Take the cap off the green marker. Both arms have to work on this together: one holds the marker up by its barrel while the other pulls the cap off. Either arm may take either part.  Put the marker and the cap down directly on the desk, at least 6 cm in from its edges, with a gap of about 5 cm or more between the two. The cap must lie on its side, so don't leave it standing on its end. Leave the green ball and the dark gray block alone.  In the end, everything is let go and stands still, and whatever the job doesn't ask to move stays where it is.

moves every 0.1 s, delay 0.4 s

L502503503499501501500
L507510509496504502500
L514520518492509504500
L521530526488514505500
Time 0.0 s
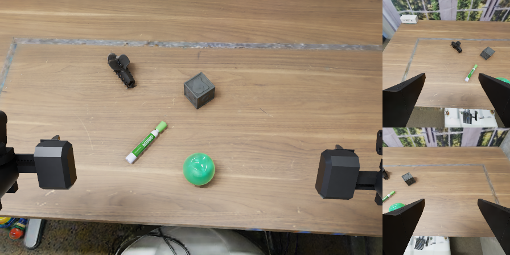C564 R564623301501565576600502497086 L436622305499565576600501500087

L528541530485517506500
L533549530484519506500
L536557528483521507500
L537561524483522506500
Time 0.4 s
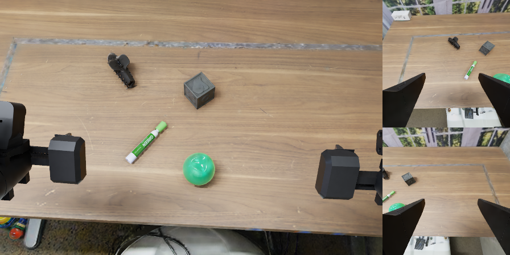C564 R564623301501565576600502497086 L441630312505572569599505488087

L536563518484521506500
L533560513485519505500
L528552508487516503500
L522540504491513502500
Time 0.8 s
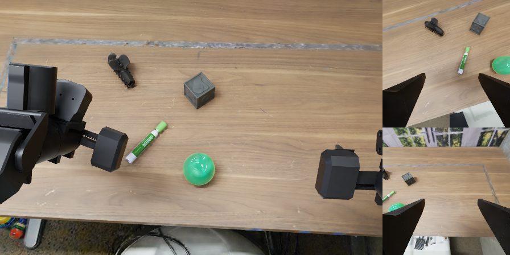C564 R564623301501565576600502497086 L455652323515587547591506459087

L512525501495508501500
L505510500498503501500
hold
hold
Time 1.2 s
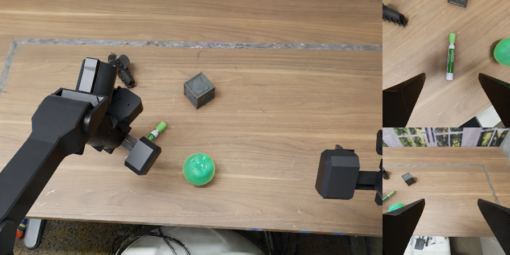C564 R564623301501565576600502497086 L467673326520595526579500438087

hold
hold
hold
L498505502500500500469
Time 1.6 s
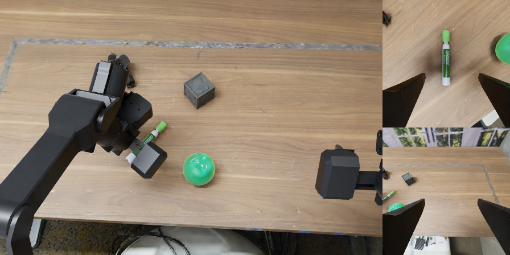C564 R564623301501565576600502497086 L468676326520595524576500436087

L498511503500500500469
L498514504500499500483
L498515504500500500505
L499514503500500500492
L499513503500500500489
L500514502500500500488
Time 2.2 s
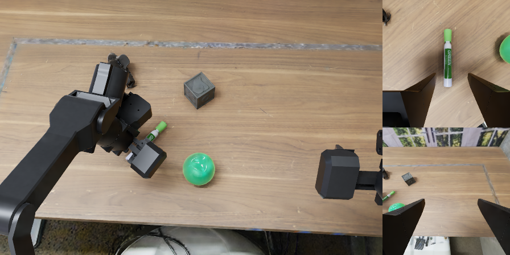C564 R564623301501565576600502497086 L467679327520595524577500436054

L501514503500500500489
L501511502500500500489
L501507501
L500503500500500500468
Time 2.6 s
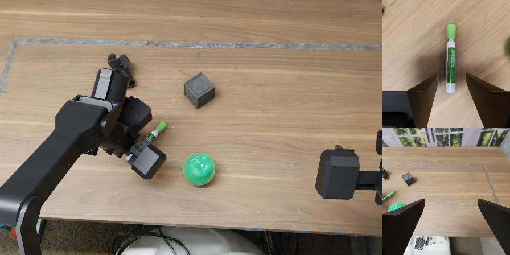C564 R564623301501565576600502497086 L467684328520595524577500436039

L500501500500500500477
L500500501500500500485
L500500501500500500487
L500500500500500500487
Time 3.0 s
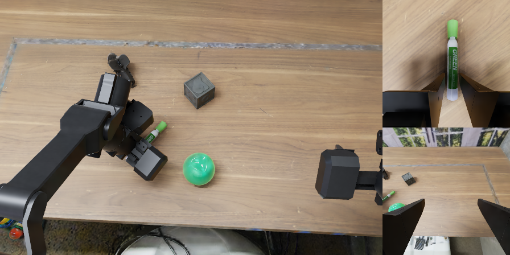C564 R564623301501565576600502497086 L467688328520595524577500436016

L500500500500500500487
L499495499
L498489499
L497487499501508500490
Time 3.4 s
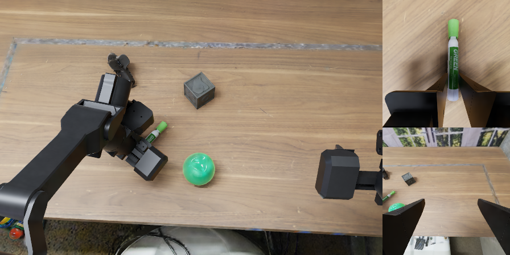C564 R564623301501565576600502497086 L467688328520595524577500436014

L496487499503516500490
L495488499503520500490
L496489498503520500490
L495490499503520501490
L495490498504520501490
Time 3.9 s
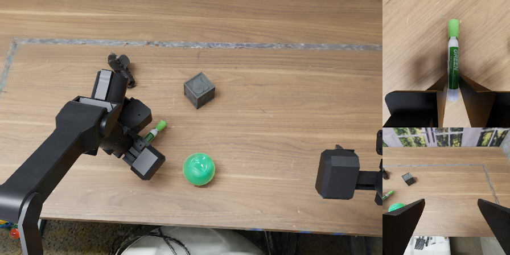C564 R564623301501565576600502497086 L466684328523595523570500429014

L494490498504520501490
L494491497503521500490
L494490498503521500490
L494492497503520501490
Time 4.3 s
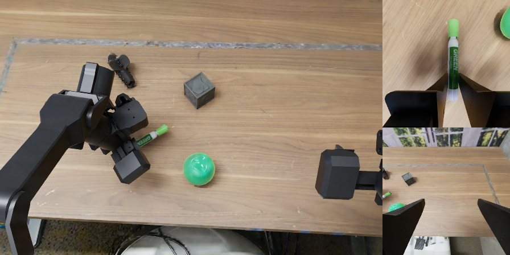C564 R564623301501565576600502497086 L464680327529594519548503412014

L494492497503520501490
L494491497503520501490
L493491497503521500490
L493492497503521500490
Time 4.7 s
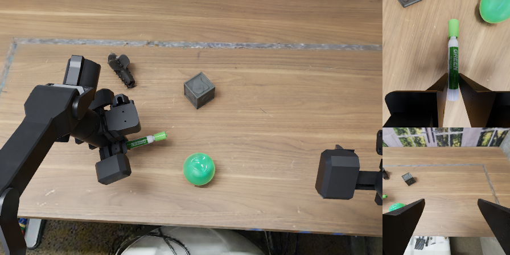C564 R564623301501565576600502497086 L462676327534593514522507403014

L493493498503520501490
L493492497503520501490
L493492497503520501490
L492492497503520501490
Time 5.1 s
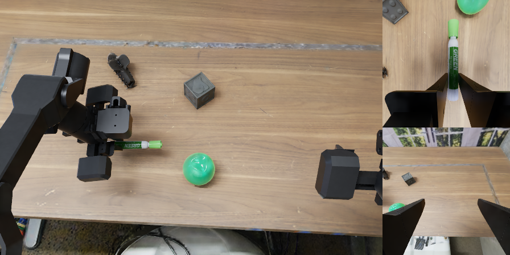C564 R564623301501565576600502497086 L459673326538592508493511401014

L496496499502512500490
L499498500501504500490
L500499500
hold
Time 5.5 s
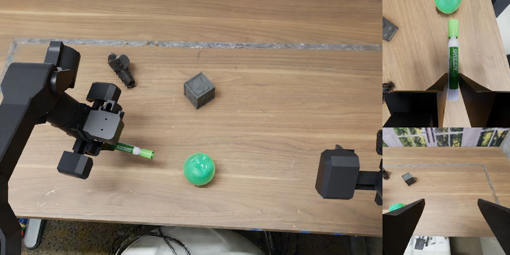C564 R564623301501565576600502497086 L457670325538592501467515407014

hold
hold
hold
R495502504500497499500
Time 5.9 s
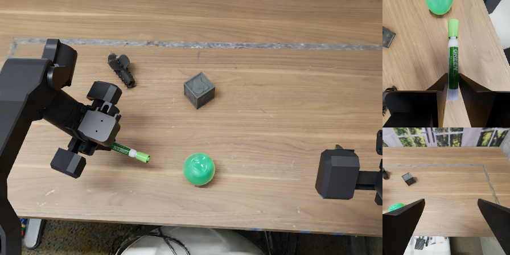C564 R564623301501565576600502497086 L457670324539592500463515408014

R479508516499490498500
R457516530498480496500
R435525539497470494500
R416533540498463493500
R401543534499459493500
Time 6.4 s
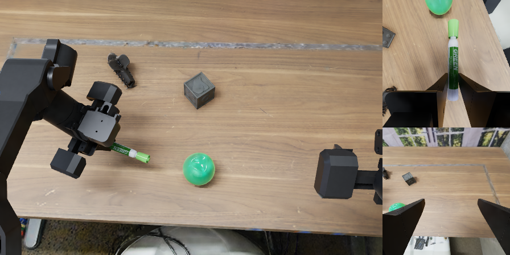C564 R561624304498566575600501502086 L457670324539592500463515408014

R391550523500457493500
R389553510501458494500
R395555496502461495500
R410550487502466496500
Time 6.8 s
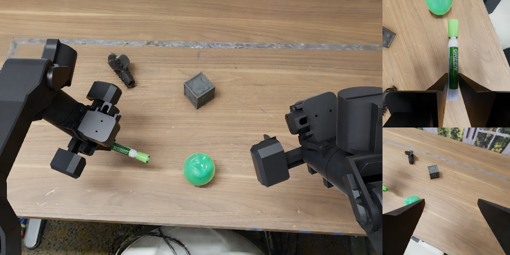C564 R529638318469570565587494549086 L457669324539592500463515408014

R432539484502474497500
R459524489502485499500
R483510495501494500500
R497500500
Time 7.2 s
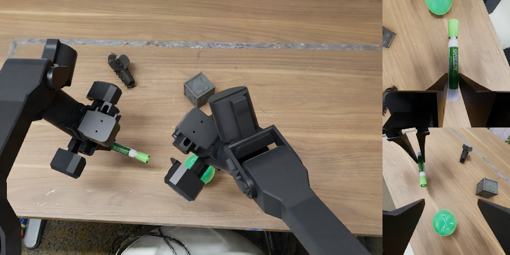C564 R488660317444572541548489587086 L457669324539592500463516409014

hold
hold
hold
hold
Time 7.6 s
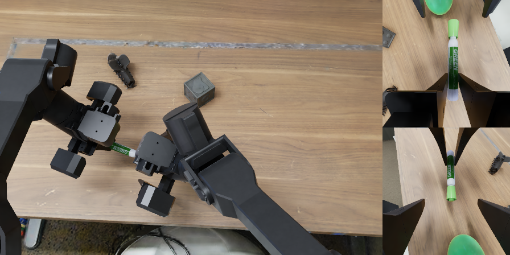C564 R478667314439572533536487592086 L457669324539592500463516409014

R496502501500500500460
R493504503500500500460
R491505505500500500463
R491504505500501500484
R495503503500501500505
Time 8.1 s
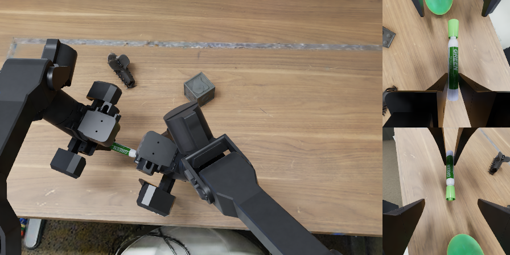C564 R477667314439572533536487592072 L457669324539592500463516409014

R496502502500500500493
R495502502500500500494
R497502502500500500472
R499501501500500500474
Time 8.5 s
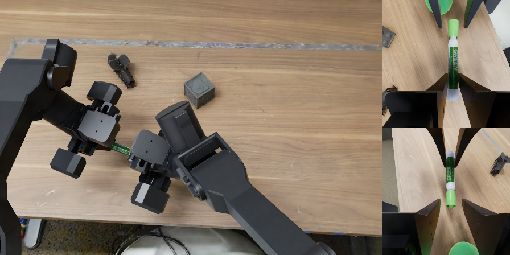C564 R474669316440572534536487592035 L457669324539592500463516409014

R500500500500500500486
R500499501500500500488
R500500501500500500488
R500499501500500500488
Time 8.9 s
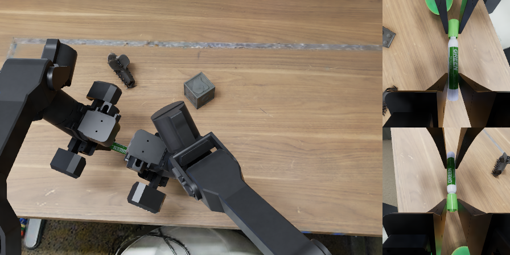C564 R473670316440572533536487593013 L457669324539592500463516409014

R503499499
R506499498
R507500497
R506501498
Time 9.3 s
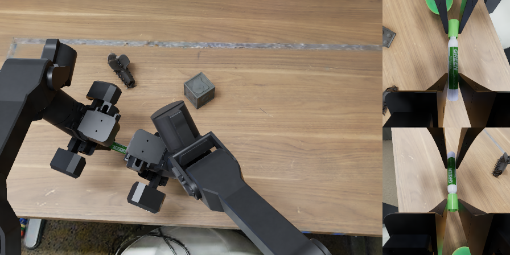C564 R473670316439572533536488593013 L457669324539592500463516408014

R506501498
R505501498
R504500498
R504500497
